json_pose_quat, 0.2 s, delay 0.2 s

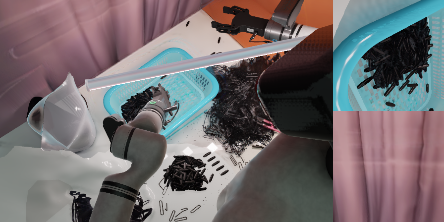R 424 -317 147, 93 26 -26, 27 -96 -2, 62. L 360 -44 90, 42 -56 -71, 78 -18 60, 4. Camera 68 206 789, 33 -28 -90, -66 -76 0
{"right": {"position": [0.424, -0.317, 0.147], "rotation": [0.088, -0.787, -0.102, -0.602], "gripper": 0.062}, "left": {"position": [0.360, -0.044, 0.090], "rotation": [0.380, 0.767, 0.516, 0.019], "gripper": 0.004}}

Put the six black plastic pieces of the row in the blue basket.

{"left": {"position": [0.388, -0.052, 0.065], "rotation": [0.393, 0.766, 0.508, 0.023], "gripper": 0.000}}
